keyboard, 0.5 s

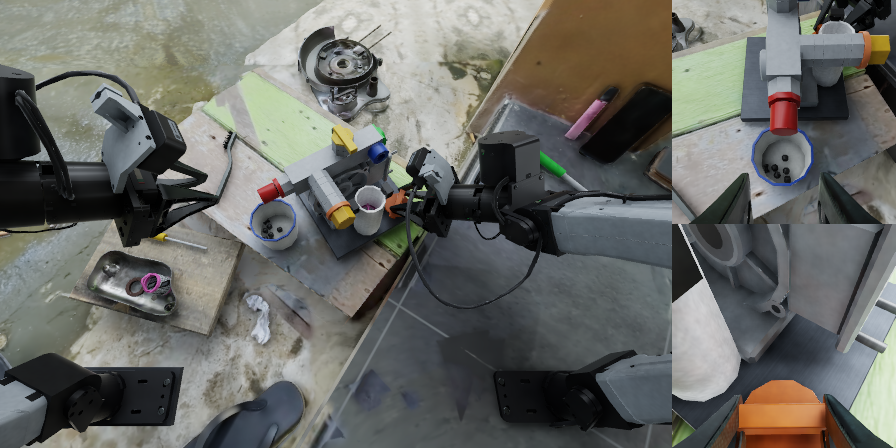R 120 503 261, -74 58 34, 41 0 91, 39. L -164 335 189, 67 63 39, 51 0 -86, 34. Camera 692, 0 92 39, 100 0 0

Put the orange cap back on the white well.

R> d8 r37 s23 k5 q3 l2 x39
